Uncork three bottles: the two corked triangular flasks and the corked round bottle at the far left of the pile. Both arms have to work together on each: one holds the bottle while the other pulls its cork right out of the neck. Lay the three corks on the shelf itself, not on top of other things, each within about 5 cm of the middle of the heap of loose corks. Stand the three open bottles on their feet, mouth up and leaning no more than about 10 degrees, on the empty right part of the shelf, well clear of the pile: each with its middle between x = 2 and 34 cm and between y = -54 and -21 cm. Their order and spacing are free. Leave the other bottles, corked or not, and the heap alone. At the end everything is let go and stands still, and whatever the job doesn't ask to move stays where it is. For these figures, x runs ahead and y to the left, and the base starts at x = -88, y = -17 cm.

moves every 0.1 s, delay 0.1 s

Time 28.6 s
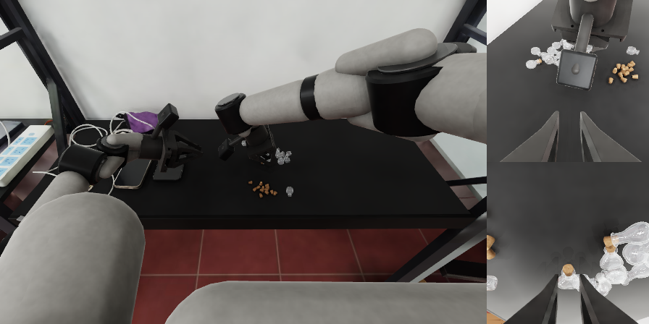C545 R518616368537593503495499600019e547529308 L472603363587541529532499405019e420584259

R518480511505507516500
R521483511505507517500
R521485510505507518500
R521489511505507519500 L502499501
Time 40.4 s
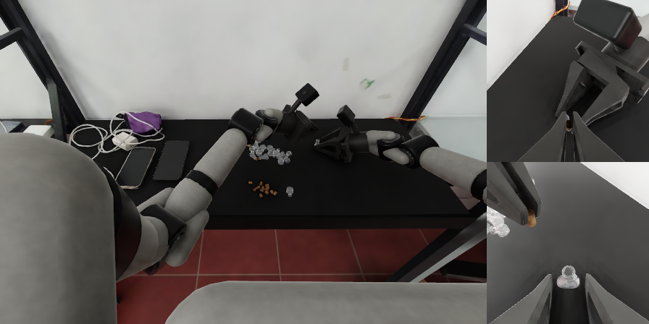C545 R555621389421544543549503587030e599561287 L550604385586542528531500405006e461585295

L483507482499502503500
L481509482498502504500
L480506476499503504500
L475506473499503505500
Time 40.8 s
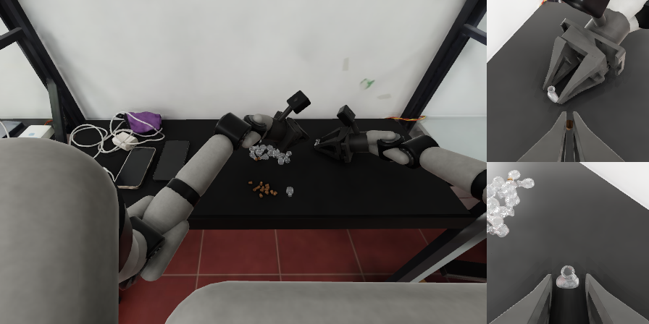C545 R555621389421544543549503587030e599561287 L542606377585546524527501404006e452587290

L474510473498502505500
L474509472498502505500
L475508474498503505500
R501498500 L474508474498503505500
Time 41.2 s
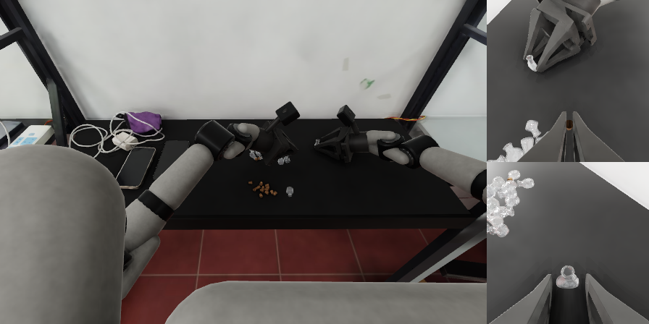C545 R555621389421544543549503587030e599561287 L532609366583552519523500403006e441586283

R502498499 L472507475499502505500
R502497499 L473506475499502505500
R503494499 L473508475498502505500
R505492498 L473507474499502505500
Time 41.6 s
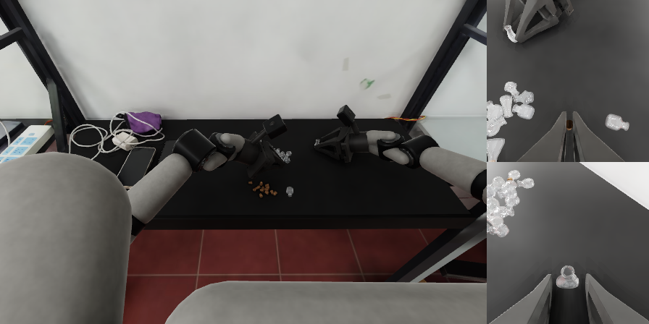C545 R555621389421544543549502587030e600561286 L522611356580557516519500402006e431584276

R506491497 L473507475499502505500
R504483492 L474510474498502505500
R501475488 L474512475499502505500
R501478492 L483508483499502503500
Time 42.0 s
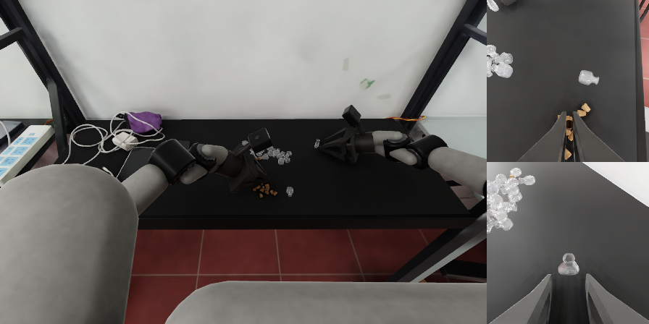C545 R558619386422545543549503587030e603558283 L511614346576563513517500401006e422580270

R503477487502500501500 L490510489e488485495
R499472478 L493510493500501501500e490485497
R498475481 L493509495
R504481479502499500500 L495505502
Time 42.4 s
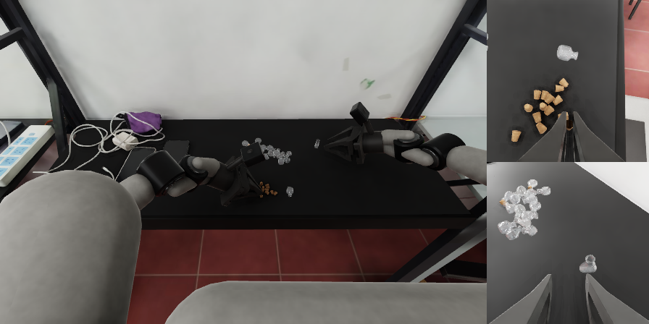C545 R560613379422545544550503586030e609552277 L508618341576565509514497401006e418576266

R503481473503499501500 L499504503
R501480471503499502500 L499506503
R503488483 L500504503e498492504
R501490485 L500502503e497491504
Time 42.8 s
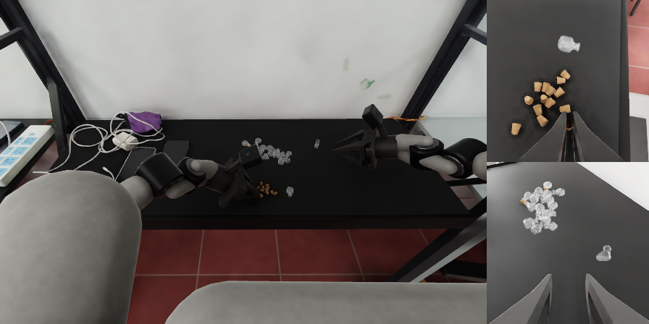C545 R562609370423544545551501586030e614545271 L508621341576564510514498401006e418575266

R498488485502498502500 L498499503
R498489483502498502500 L497499504
R501491487 L498499504
R497491489 L499499504
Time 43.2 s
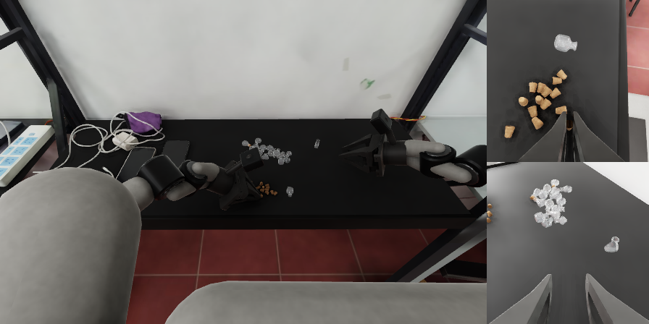C545 R563608364422543545550501587030e616542267 L508621341576565509514498401006e417574267

R496490492 L498500504e497491504
R496490493 L499499504e497489505
R496491493 L498499501
R496491492
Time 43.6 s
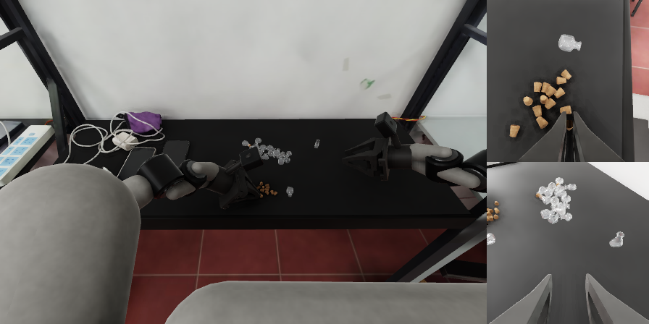C545 R564608361422543545550500587030e616539265 L508621342576565510515499401006e417572268

R496491493502499502500
R496491496
R494491498
R493491499
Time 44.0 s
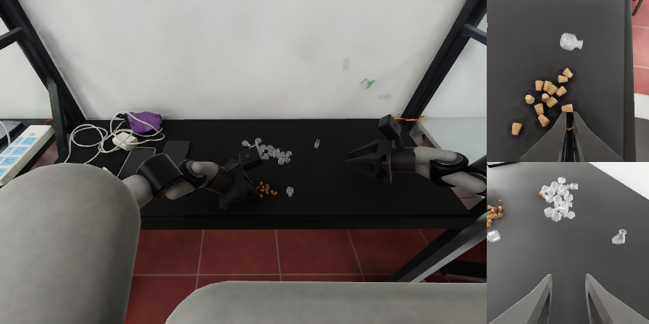C545 R564608360422543545550500586030e617538264 L508621342575565511515499401006e416572268

R493491499
R494492500
R494492500
R496493500
